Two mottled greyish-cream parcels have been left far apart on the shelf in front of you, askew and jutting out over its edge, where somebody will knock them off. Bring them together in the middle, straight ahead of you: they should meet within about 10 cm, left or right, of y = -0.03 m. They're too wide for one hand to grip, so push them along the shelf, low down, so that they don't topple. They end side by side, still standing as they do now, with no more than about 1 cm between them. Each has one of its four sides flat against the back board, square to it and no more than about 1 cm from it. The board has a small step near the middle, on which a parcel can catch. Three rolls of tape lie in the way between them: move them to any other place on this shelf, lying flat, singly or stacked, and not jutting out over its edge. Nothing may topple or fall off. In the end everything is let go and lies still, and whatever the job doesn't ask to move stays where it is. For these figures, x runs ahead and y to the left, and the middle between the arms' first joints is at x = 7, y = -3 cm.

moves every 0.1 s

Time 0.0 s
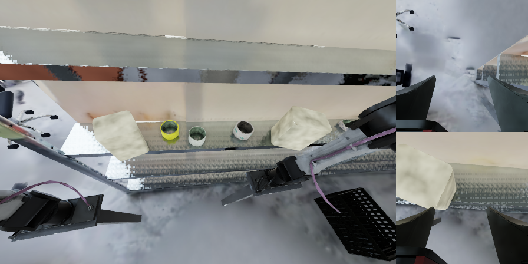C556 R657586327487557581599498517087 L316564305479555581597504523087

R493507488497499497500 L513500486503501500500
R485514477493499494500 L525501471505502501500
R475520466489497488500 L542493458507501504500
R468518460487496482500 L552481455510501510500
R456525459483493478493 L567478470509503512493
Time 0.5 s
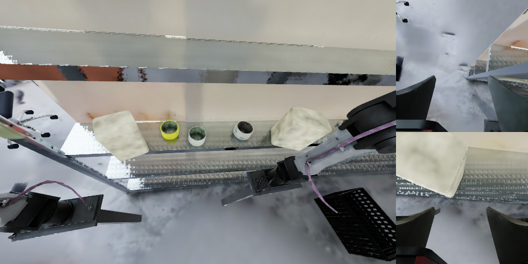C556 R649594316492565575598492518086 L330567291477554581596499527086

R447534459480491476493 L574482484506504512493
R442533471477490477492 L577491496502505509494
R444527481476492479500 L574497499499503507500
R447513494481491480494 L570502502497506505500
R448502501485492482500 L569506504496507504500
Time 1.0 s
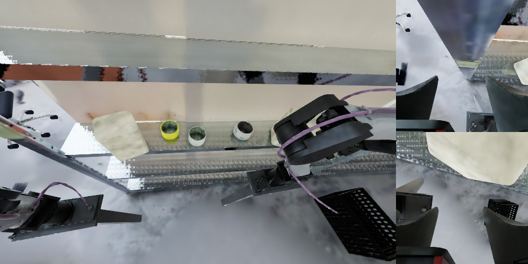C556 R625602309508582557586466537074 L363565289478550583598510520079

R456495506492492486494 L564510504495510503494
R462493507497493489500 L561513502495512502494
R469497506501494496495 L551514501494513500494
R471499505502496499500 L544514499495513500500
R474502504504496502500 L537515498495512500500
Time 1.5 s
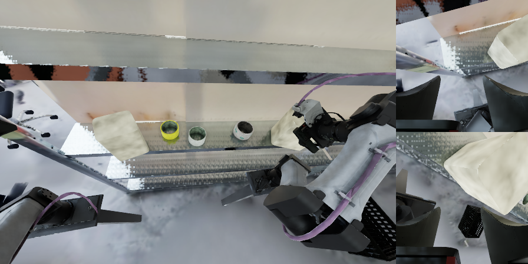C556 R608598315506579561567451556067 L390570292501555584598514489071

R474503503505497504500 L535515497496512500500
R476505502506500507495 L532514496496511500495
R476506503506500509495 L530514496497511499495
R480512505505506512494 L529514497497510499495
R482516509504509514500 L530515498497511499500
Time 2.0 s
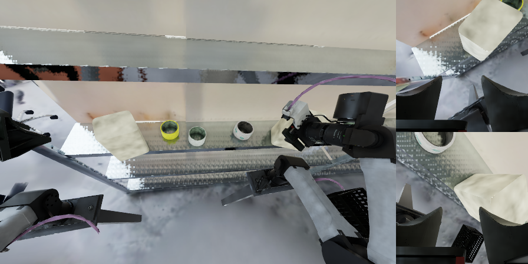C556 R595600319488573567561451563061 L408577291526559576591512459065

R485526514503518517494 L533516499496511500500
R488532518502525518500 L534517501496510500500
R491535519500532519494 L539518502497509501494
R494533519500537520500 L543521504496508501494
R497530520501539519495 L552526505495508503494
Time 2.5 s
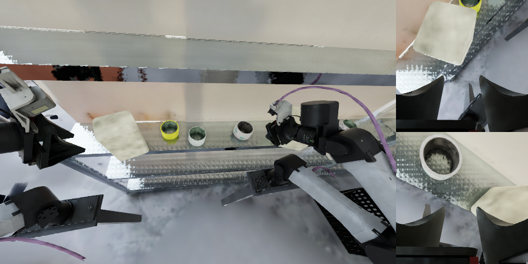C556 R585613327486568572582467547052 L428585289547563562575509434058

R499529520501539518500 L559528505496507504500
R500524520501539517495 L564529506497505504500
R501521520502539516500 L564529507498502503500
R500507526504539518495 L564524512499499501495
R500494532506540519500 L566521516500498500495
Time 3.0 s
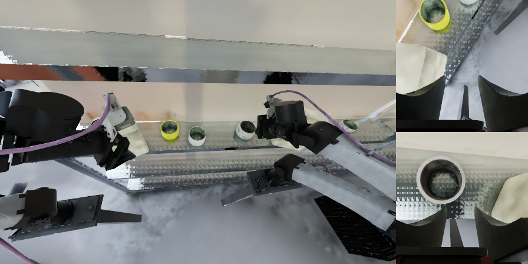C556 R582621336501568573598485512046 L456596292553568551564508424054

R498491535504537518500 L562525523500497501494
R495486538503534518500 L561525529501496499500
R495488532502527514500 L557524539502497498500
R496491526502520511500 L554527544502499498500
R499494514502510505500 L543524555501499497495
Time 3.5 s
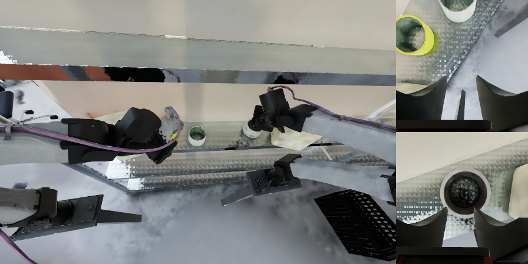C556 R579625346516575564597499476044 L482617305548572550565508425047

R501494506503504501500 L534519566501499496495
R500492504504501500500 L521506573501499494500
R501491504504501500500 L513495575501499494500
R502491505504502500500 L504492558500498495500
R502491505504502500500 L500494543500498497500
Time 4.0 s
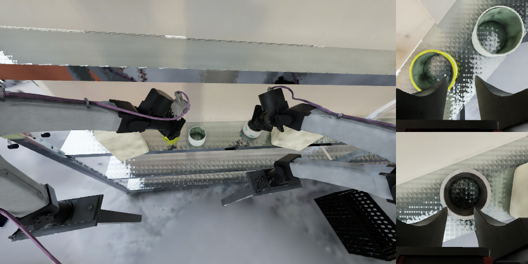C556 R580625346517575564597499475044 L485624331546572551572504430044

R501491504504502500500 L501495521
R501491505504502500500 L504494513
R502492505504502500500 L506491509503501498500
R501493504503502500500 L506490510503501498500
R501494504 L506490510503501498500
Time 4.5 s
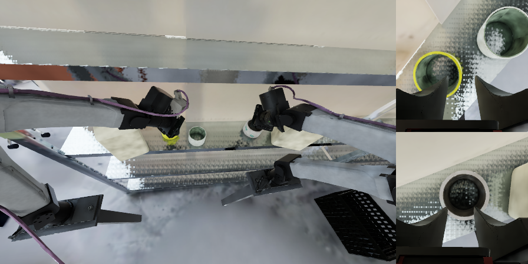C556 R580624346518574565597499474044 L484625333546573550572502431044

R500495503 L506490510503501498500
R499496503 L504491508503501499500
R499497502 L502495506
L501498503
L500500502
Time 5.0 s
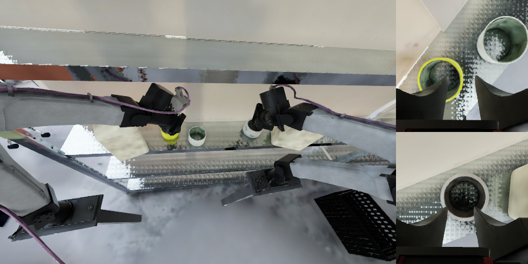C556 R580623347518573566596500473044 L485623335547571551571503430044

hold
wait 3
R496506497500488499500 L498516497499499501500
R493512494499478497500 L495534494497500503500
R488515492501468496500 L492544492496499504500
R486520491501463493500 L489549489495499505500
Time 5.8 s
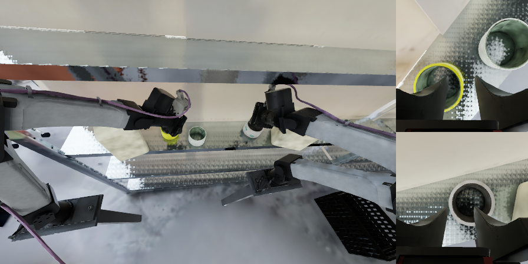C556 R578620349508568573599504486044 L487627337549570553571504430044

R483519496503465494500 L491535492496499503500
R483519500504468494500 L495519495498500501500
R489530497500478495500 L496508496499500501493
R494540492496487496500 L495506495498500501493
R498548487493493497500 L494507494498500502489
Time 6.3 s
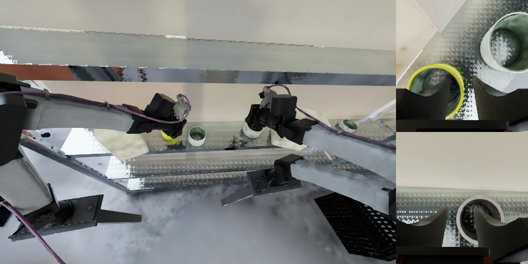C556 R573621354487556582599501515044 L487632337549570553571504430037

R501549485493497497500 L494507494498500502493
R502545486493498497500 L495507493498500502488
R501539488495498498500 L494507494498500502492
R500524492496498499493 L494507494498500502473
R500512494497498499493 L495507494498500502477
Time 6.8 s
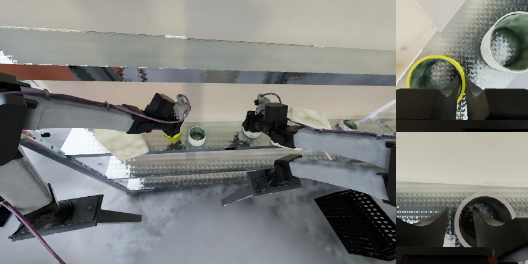C556 R572632354487557581599501515041 L487632337549570553571504430010

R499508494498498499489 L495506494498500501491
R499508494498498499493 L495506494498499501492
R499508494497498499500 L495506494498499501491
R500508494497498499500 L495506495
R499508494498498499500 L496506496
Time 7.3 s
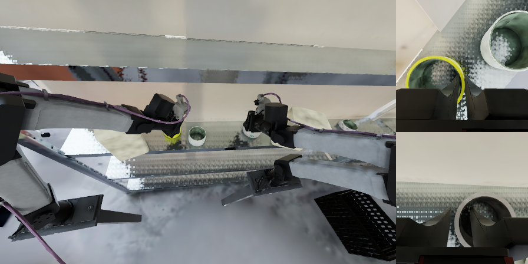C556 R572632354487557581599501515031 L487632337549570553571504430010

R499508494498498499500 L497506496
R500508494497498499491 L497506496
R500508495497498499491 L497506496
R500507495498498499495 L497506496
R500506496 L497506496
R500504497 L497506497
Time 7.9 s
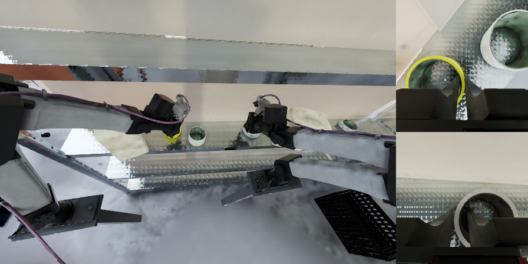C556 R573633353487558580599500516022 L486632337549570553571504430010

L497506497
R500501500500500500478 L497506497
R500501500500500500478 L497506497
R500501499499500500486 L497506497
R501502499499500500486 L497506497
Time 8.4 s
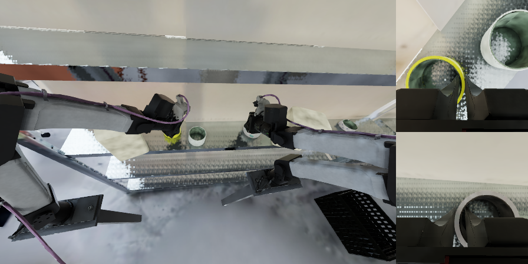C556 R572633353486558580599500517015 L486632337549570553571504430010

R501501499499500500486 L497506497
L497506497
L497506497
L497506497
L497506497
L497506497
L497506497
L497506497
L497506497
R494478504503498502490 L500488497500498501491
R489455509506496503490 L502470497501497500491
R485439499509490504490 L503467478503496503491
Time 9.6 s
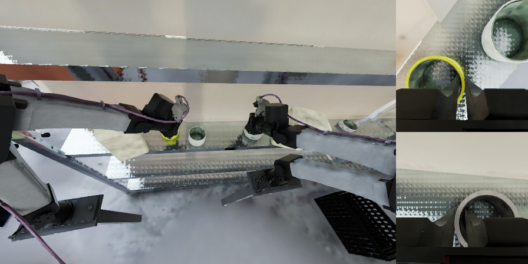C556 R572632349485563576598500520015 L484633334545574550572504430010

R482425492513484506490 L507466464507495503491
R480428473516476506490 L518454450513497500491
R480436459516471506490 L521444444516499496491
R484442449517469505490 L521418455518499490491
R487440447519469505490 L519398464518499486491
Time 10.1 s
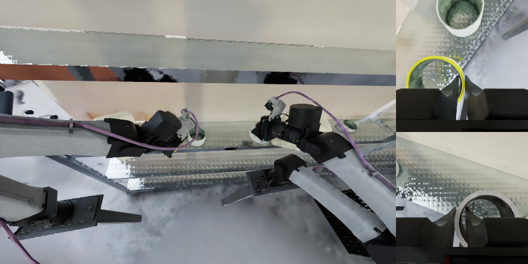C556 R570616330460558571588503547015 L489620309544571554566515427010

R496431448521475503490 L508391473517499484491
R503423449523481501490 L501389477516499483491
R512414465523495499490 L482399486514497485491
R520413478521506497490 L467409493512496487491
R529432490517518490490 L450429498509495490491
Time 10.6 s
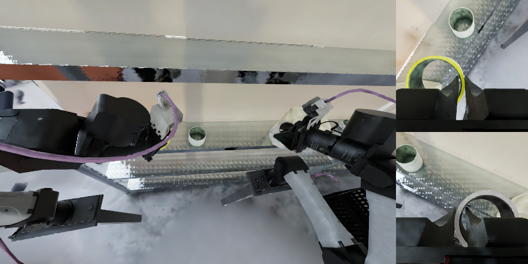C556 R577591312458547577586493551015 L480591298550561562566519428010

R537455493511523485490 L443442499507495491491
R545481499505531482490 L434456503506494493491
R547494500502531481490 L429470504505493495491
R548503500499531481490 L429480502504493496491
R548507499498530481490 L430485500504492496491
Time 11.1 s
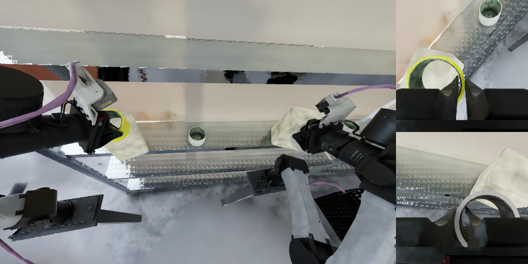C556 R592589310499552585596477515015 L449580297544557569575518437010

R548510496497530482490 L431491497505491496491
R548512493496530483490 L431497494505490497491
R546512491495529484490 L435509490504489498491
R544513490494529486490 L438518488504488498491
R541517489492526491490 L452537492501487498491
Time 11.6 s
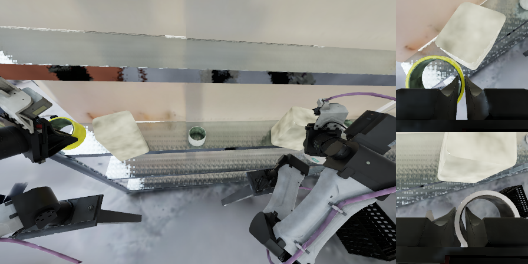C556 R609599307541560569591465477015 L417588293527554579589518457010

R537519491491522495490 L463548496500487497491
R549511493491520500490 L477558507495489495491
R563502494491523503490 L484559518493489493491
R575491503495511504490 L486550532492489489491
R574486512500499503490 L485541542492488487491
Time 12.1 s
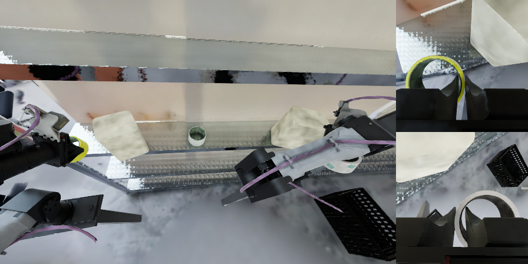C556 R629604305555570546582465454015 L404613298510561578597510480010

R576487514504497503490 L477518554496486488491
R578482521508493501490 L472501561499486491491
R576485536511489501490 L465496562500484496491
R574489548514487502490 L460493563499482501491
R569494557515487502490 L466501549498485504491
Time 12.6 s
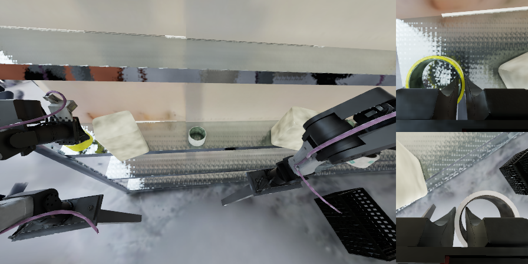C556 R662609315539575553589484457015 L390627321498573569600500503010

R565492564516487501490 L471510536498487506491
R557494570517487501490 L485512520500493504491
R553495573517488502490 L495510512503498502491
R547498576516488502490 L499501510504499501491
R544499578516489501490 L499500507503499500491
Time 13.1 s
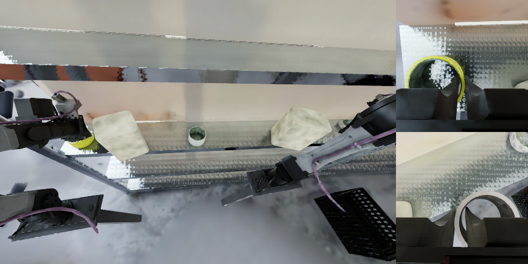C556 R682616339524569568595497470015 L386633326492573568600503509010

R539504578515490500490 L499499507
R534508576514490501490 L499499507502499500491
R524519559511493501490 L499498507502499500533
R517528543508495500490 L499497506502499500533
R510526519504498499490 L499496506502499500525
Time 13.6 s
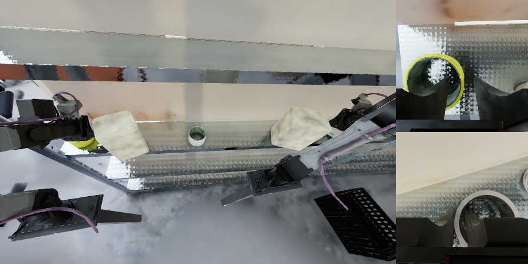C556 R692631364512561578598504482015 L386634326492573568600503509041

R508520505502500498490 L498492508503499501500
R509504503503500496490 L498492509503499501500
R507501503502500497490 L498492509503499501500
R506500504502500497490 L498492509503499500500
R506500504502500497490 L499492509504499500500
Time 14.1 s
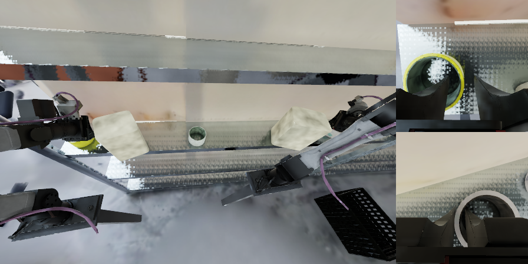C556 R694633365513560579598502482015 L386634326492573568600503509042

R506500503502500498528 L499491509504499500500
R505499503502500498528 L499492508503499501500
R505499503502500498522 L499493506
R505499503 L498493506
R504500503 L498494506
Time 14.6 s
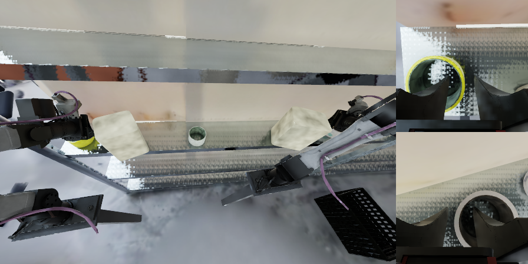C556 R694633365514559579598501482042 L385633327491572569599503510042

R504500503 L499495505
R502500503 L500497502
R501501502
hold
hold
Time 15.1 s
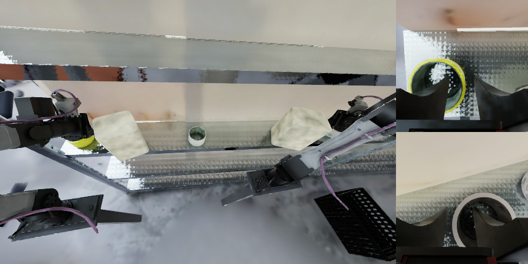C556 R695633366514558580598500482042 L385632328490571569599503510042

hold
hold
R504485503501500498500 L499485507503500500500
R508470507501500497500 L498470513505500500500
R510458504502500495500 L500463509504502501500
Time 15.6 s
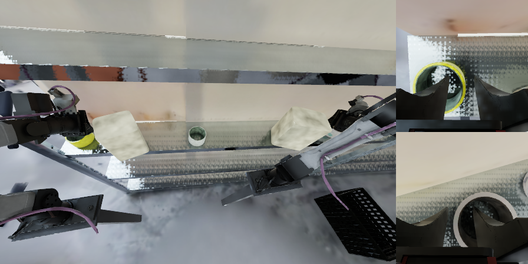C556 R695632366513559580598502482042 L385628330490571570599503510042

R514447501503499492500 L502463502503503501500
R502451487501498494500 L506482483502507501500
R492450476500497495500 L509499470502511502500
R487455454497498493500 L517508463508521504500
R481463437493498492500 L522516459511529507500
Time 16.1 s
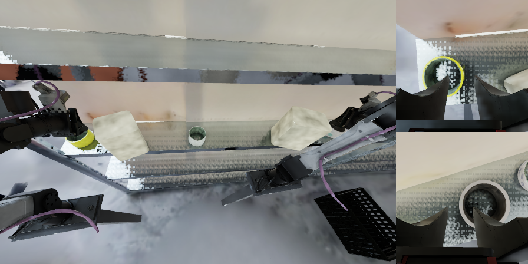C556 R691622356510563577598507481042 L387620323495563577600506501042

R472471428489500492500 L526513464514536507505
R468474428488500491500 L529508469514540508505
R464473432487500490500 L531511472513542507505
R462472433486500489500 L534515471512543507500
R457474437485501489500 L537524470510542506500
